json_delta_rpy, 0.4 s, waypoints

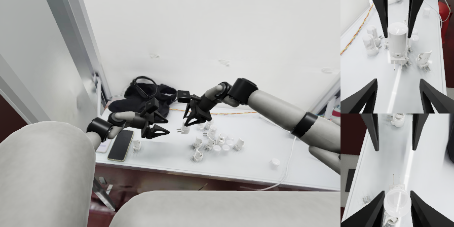R 492 -5 160, -6 57 -82, 100 9 0, 31. L 481 75 136, 10 -91 -41, -99 -11 0, 53. Base. Camera 60 61 645, 70 0 -72, 0 -100 1

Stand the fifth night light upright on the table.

{"right": {"position": {"x": 0.2, "y": 2.6, "z": 2.2}, "grip": 0.22}, "left": {"position": {"x": 8.3, "y": -37.2, "z": -19.8}, "rotation": {"roll": 0.9, "pitch": 0.1, "yaw": -0.9}, "grip": 0.60}, "base": {"forward": 0.0, "left": 0.0, "turn_left": 0.1}}
